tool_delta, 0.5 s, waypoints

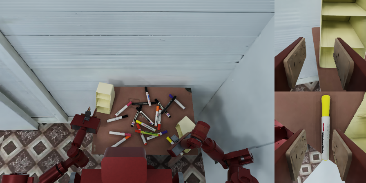R 224 1195 266, -11 98 18, 77 -4 63, 27. L -239 1185 460, 18 39 90, 98 0 -20, 29. Camera 1282, 1 90 44, 100 -1 0

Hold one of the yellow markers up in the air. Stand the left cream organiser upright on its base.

R499503509498499498499 L501505508499506500499
